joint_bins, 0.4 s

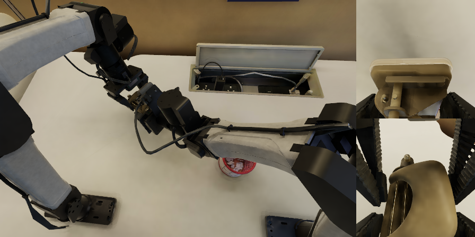R joints 57 116 63 30 -1 0, 299 154 102, 49 77 -40, 84 -54 -2, 54. L joints -13 112 93 -79 19 -69, 316 179 115, -20 -28 -94, 83 -55 -1, 51. Camera 50 2 566, 42 9 -90, 10 -99 -5

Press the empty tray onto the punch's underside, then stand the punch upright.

127 122 131 112 126 127 161 128 128 128 128 128 128 32
